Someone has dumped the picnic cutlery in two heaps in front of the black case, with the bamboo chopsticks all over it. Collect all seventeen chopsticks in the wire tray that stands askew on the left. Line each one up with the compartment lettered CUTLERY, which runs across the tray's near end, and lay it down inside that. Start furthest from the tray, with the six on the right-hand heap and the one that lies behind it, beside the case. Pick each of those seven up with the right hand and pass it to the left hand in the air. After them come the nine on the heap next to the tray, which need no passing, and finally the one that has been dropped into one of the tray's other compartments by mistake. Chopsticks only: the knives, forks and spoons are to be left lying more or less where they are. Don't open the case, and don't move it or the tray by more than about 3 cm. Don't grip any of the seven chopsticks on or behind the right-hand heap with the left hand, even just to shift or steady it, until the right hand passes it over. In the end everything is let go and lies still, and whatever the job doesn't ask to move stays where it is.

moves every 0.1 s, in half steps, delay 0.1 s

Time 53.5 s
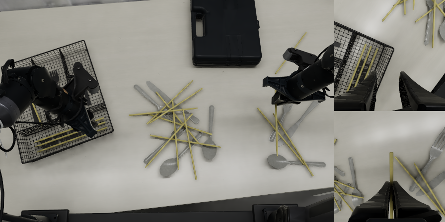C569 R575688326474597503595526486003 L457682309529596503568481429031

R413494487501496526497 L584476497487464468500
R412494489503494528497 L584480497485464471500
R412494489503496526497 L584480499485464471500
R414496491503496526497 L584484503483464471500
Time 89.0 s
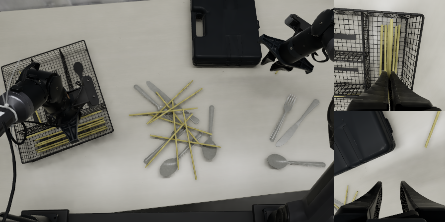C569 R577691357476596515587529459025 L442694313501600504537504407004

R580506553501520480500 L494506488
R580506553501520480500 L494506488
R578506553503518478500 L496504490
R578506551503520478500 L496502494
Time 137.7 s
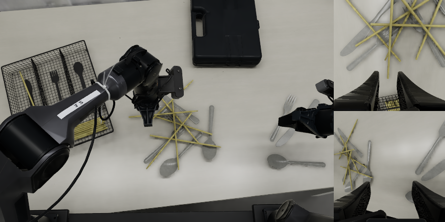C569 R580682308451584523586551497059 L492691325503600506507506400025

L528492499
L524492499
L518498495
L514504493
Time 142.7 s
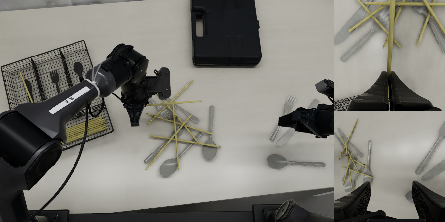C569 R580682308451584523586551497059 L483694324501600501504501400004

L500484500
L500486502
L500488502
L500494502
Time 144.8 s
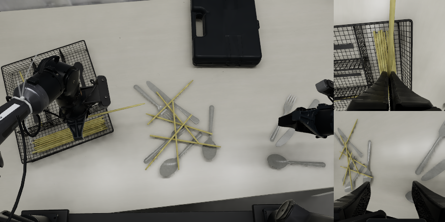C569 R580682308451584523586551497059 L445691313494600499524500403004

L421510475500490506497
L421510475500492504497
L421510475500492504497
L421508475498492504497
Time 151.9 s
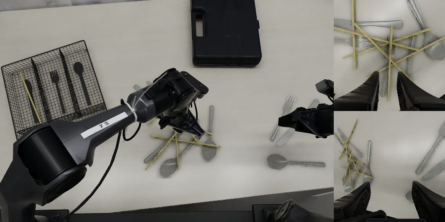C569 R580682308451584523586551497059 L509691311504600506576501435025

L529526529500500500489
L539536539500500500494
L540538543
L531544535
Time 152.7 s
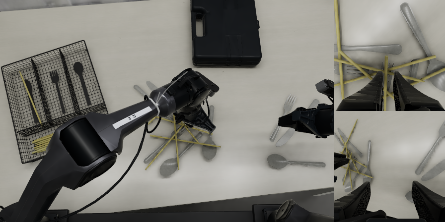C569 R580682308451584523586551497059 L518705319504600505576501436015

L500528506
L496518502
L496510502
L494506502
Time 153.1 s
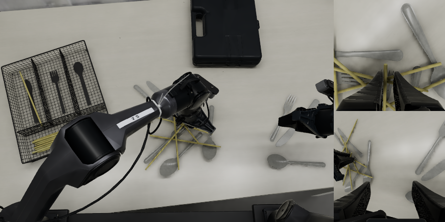C569 R580682308451584523586551497059 L519709319504600506576500436015

L494504502
L496504502
L494504500
L496502502500502502485
L496502502500502500485
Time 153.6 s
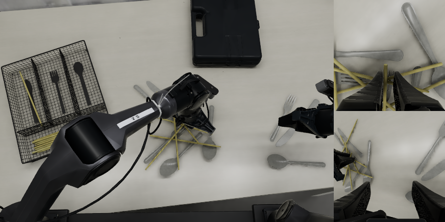C569 R580682308451584523586551497059 L519710319504600506576500436010

hold
hold
hold
L500486500
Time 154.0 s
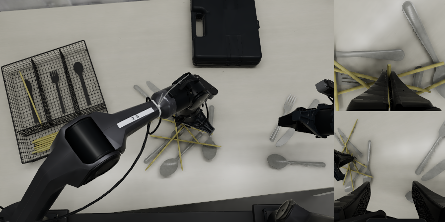C569 R580682308451584523586551497059 L519710319504600505576500435004

L500474500
L500446500506500494496
L502416502512500488496
L502398502515500481496
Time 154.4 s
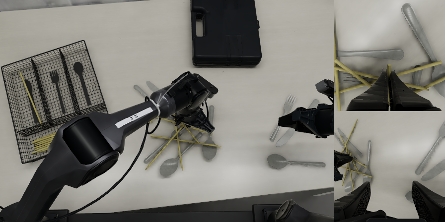C569 R580682308451584523586551497059 L519707319506600507576500435004

L502396502517500479496
L502428504513500485496
L504460504508500492496
L502484502
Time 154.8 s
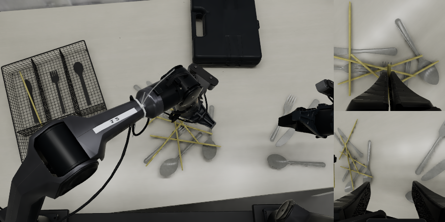C569 R580682308451584523586551497059 L519693319514598514576498435004

L500492500
L500492500
L500490502
L502490502
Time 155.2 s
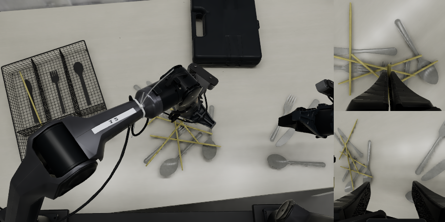C569 R580682308451584523586551497059 L519693319515598514576498435004

L502492502
L502496502
L500498500
L500498500
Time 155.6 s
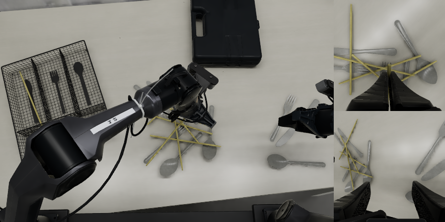C569 R580682308451584523586551497059 L519692319515598514576498435004

hold
hold
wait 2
L472502497498506504496
L442504496496512508496
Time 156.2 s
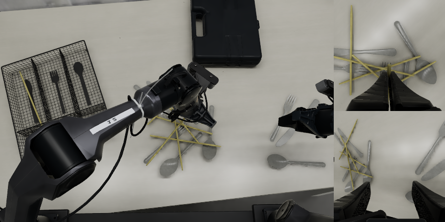C569 R580682308451584523586551497059 L519692319515598515576498435004

L420504497496516512496
L414502499496518512496
L414502497494518512496
L414502495494520512496
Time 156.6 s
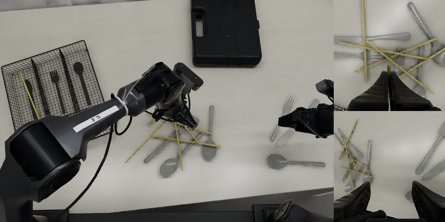C569 R580682308451584523586551497059 L506692319510599512570501429004

L414502493494520512496
L412504491493520514496
L410504491493520514496
L408504489493520514496
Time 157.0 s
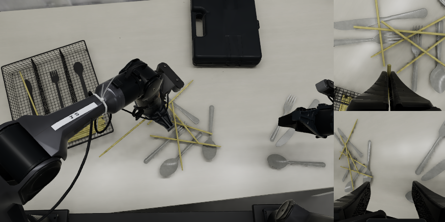C569 R580682308451584523586551497059 L493692319506599509563503422004

L408504489491520514496
L406504490491520516496
L406504490491520516496
L405504488491520514496
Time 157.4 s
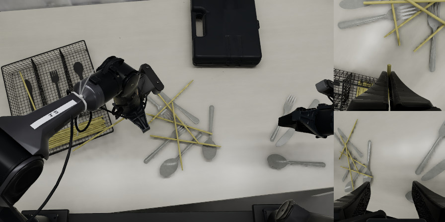C569 R580682308451584523586551497059 L479692318501600506554504416004

L405504488489520514496
L407504487489522514496
L407508487487522515496
L409514485487522515496
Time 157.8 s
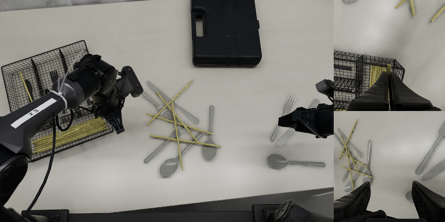C569 R580682308451584523586551497059 L464692318495600502545504411004

L425536487488514510496
L442558488492510508496
L466576493496504504496
L484588499
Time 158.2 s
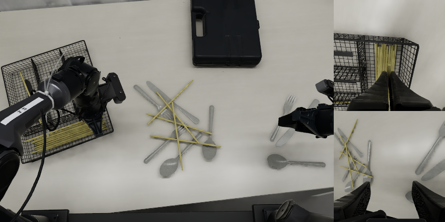C569 R580682308451584523586551497059 L453697316490599498538502408004

L494578498
L496562496
L496542496
L496528496
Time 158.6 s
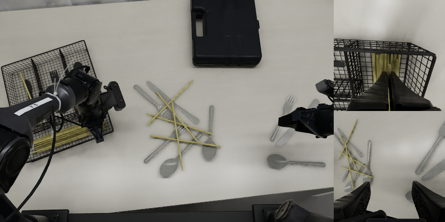C569 R580682308451584523586551497059 L452708316490600499537503407004

L494518494496500502514
L494514494496500502510
L494512492494500502507
L494512492494500502500
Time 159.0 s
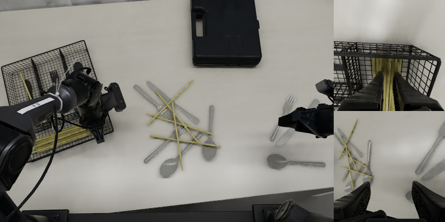C569 R580682308451584523586551497059 L452709317490600500537503407014

L494512492
L496508494
L498476496
L498442498
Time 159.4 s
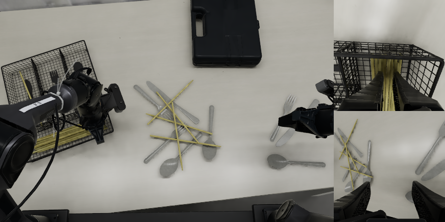C569 R580682308451584523586551497059 L451710316490599498537502407014

L508412500502492500500
L518394503504482498500
L538408501506468496500
L554426496508458494500
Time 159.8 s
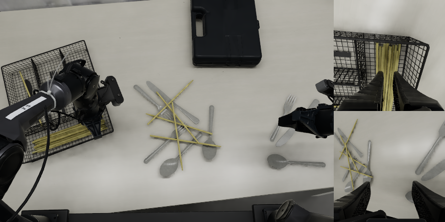C569 R580682308451584523586551497059 L452699317489599498541503409014

L572450493508452494512
L582464493508448492512
L586476493508448492506
L588484493506448492500
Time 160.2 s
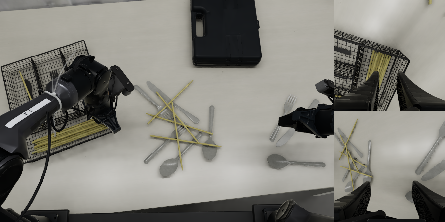C569 R580682308451584523586551497059 L462692316492600500563506422025

L586490493504448492500
L586492493504448492500
L586492493504448492500
L588492491502448492500
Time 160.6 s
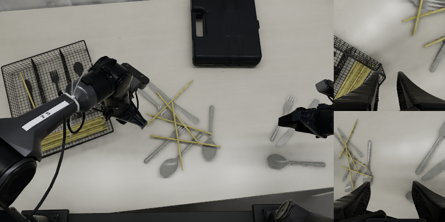C569 R580682308451584523586551497059 L475691316495600502582506443025

L588492491502448492500
L586492491502448492500
L586492491502448490500
L586490491502448490500
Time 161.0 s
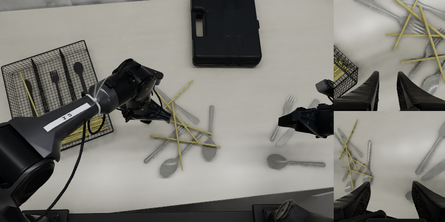C569 R580682308451584523586551497059 L488691315497600504595504468025

L586490489500450490500
L578490489500454492500
L560492490500466494500
L550492490500470494500
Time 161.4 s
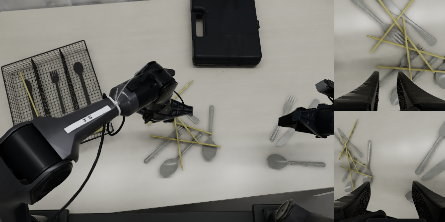C569 R580682308451584523586551497059 L500691315501600505600500493025

L544492492500476494500
L542490492498478494500
L538490493498482496500
L532492491498484496500
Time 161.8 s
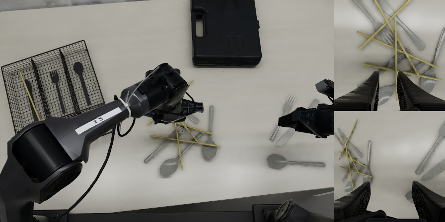C569 R580682308451584523586551497059 L506691315502600505600498507025

L528492491498486496500
L520498491498492498500
L514504491
L510508492
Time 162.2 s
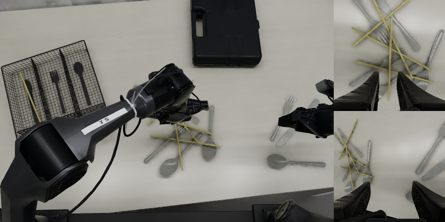C569 R580682308451584523586551497059 L509692315502600505599497513025

L510504494
L510502492
L508500492
L508498492
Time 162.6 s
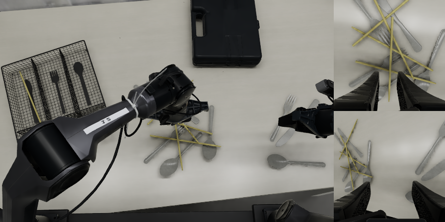C569 R580682308451584523586551497059 L509693314502600505599498513025

L508498492
L508498494
L508498494
L506498496
L504498498
hold
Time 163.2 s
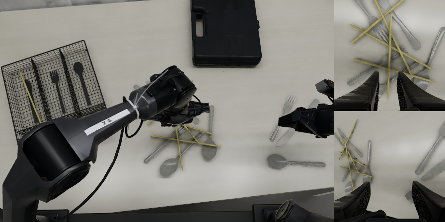C569 R580682308451584523586551497059 L510693313502600504599497513025

hold
hold
L505516480500500500489
L510532458498500502489
L514546439496500504494
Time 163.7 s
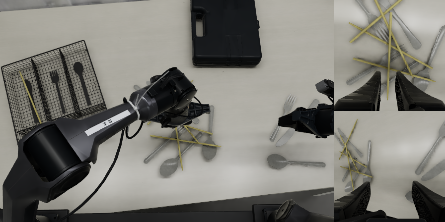C569 R580682308451584523586551497059 L510694312502600504599498514018

L516548435
L514556445498498502500
L510566458498498502500
L505564478
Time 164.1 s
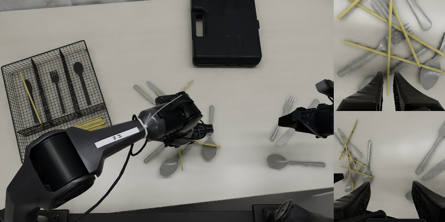C569 R580682308451584523586551497059 L513702302500600502599500514015

L502562490
L500546498
L498534500
L498520500
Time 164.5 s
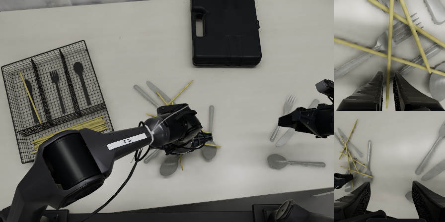C569 R580682308451584523586551497059 L513711300500600502599500514015

L498510498
L498506498
L498504498
L496504498
L496504498
L498504498498500502485
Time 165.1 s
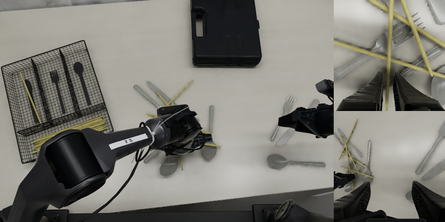C569 R580682308451584523586551497059 L513712300500600502599500514015

L498504500500500502485
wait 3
L500490500
L500476500
L500442500
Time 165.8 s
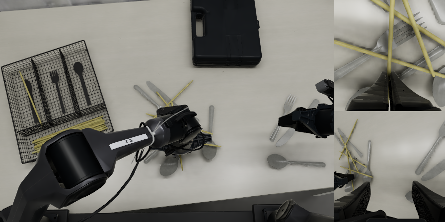C569 R580682308451584523586551497059 L513713299499600502599500515004

L502406502
L502378504
L504368504
L500406502
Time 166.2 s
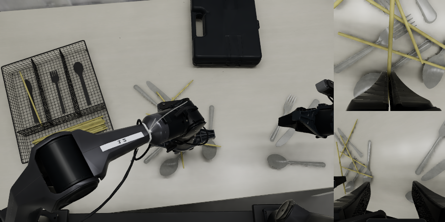C569 R580682308451584523586551497059 L514701299499600501599501514004

L498446500
L496474500
L498482502
L500482504
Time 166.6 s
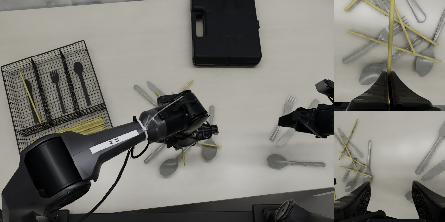C569 R580682308451584523586551497059 L514694299499600501599501514004

L500482502
L500484504
L500488504
L500494502
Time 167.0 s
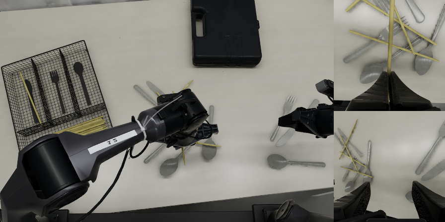C569 R580682308451584523586551497059 L514692299499600501599501514004

hold
hold
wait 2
L470502501500514500496
L442502502500526500496
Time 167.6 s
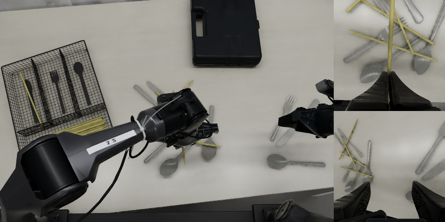C569 R580682308451584523586551497059 L513691299499600502599500514004

L422506503500536500496
L416508507500540500496
L416508507500540500496
L418508505502542498496
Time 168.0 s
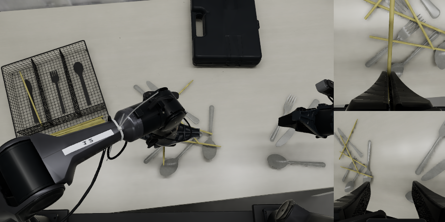C569 R580682308451584523586551497059 L500691299498600501600502496004

L418508505502540498496
L418508505502542498496
L416508505500542500496
L416508505500542500496
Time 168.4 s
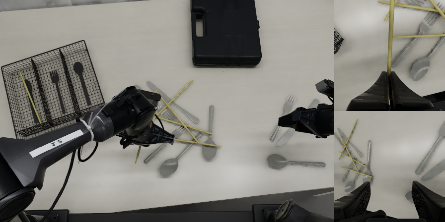C569 R580682308451584523586551497059 L486691299498600501597502474004

L416510503500540500496
L418510503500540498496
L418510503500542498496
L416508503500542500496
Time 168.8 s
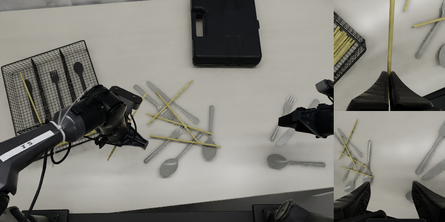C569 R580682308451584523586551497059 L472691300498600501589502454004

L416508503502542500496
L416508503500542500496
L416508503500542500496
L416508503500542500496
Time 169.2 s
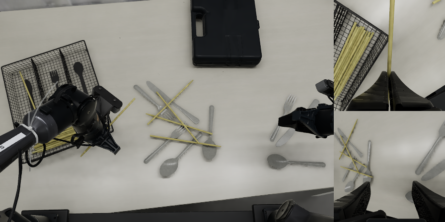C569 R580682308451584523586551497059 L457691300499600501577502436004

L416508501500542500496
L416510501500542500496
L416510503500542500496
L416510503500542500496
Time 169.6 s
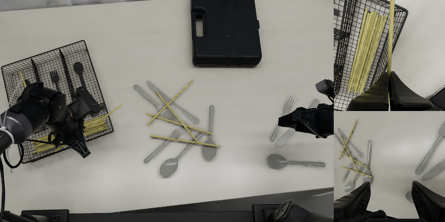C569 R580682308451584523586551497059 L443691301499600501561501421004

L418514501500542500496
L418520501500544500496
L434544500500532500496
L450564500500520500496
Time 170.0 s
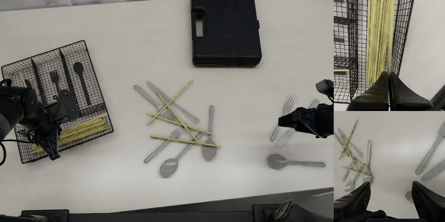C569 R580682308451584523586551497059 L430693302499600501543501410004

L474584497500508500496
L488594496
L496580498
L498566498
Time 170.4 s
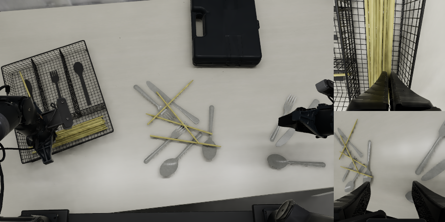C569 R580682308451584523586551497059 L425704302499600502538502407004

L498544496
L498532494
L500520492496502500514
L500516492496502500510
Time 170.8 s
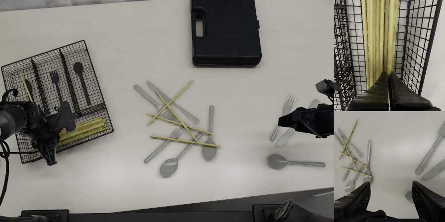C569 R580682308451584523586551497059 L425710303499600503538503407005

L500514490496502500507
L500512492
L500512492
L500512492
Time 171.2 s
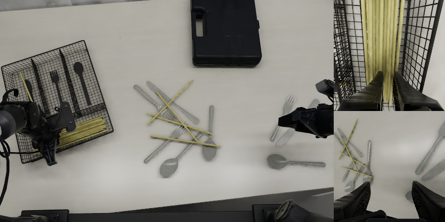C569 R580682308451584523586551497059 L425710303499600503537503407014

L500480492
L500448494
L512412500500508498500
L524388505502518498500
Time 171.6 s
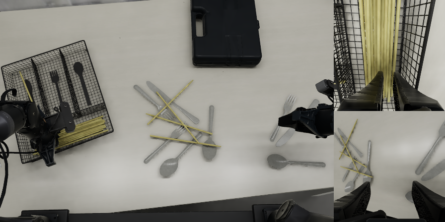C569 R580682308451584523586551497059 L425707302499600502537502407014

L548406510502528498500
L570434511502534496500
L570460509500530496500
L575474513502530496512
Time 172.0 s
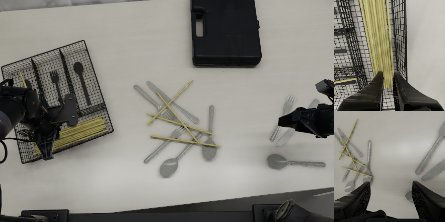C569 R580682308451584523586551497059 L431694304499600503522503403014

L583482515502532496512
L579488515502530496506
L581492515500530496500
L585494515500532496500
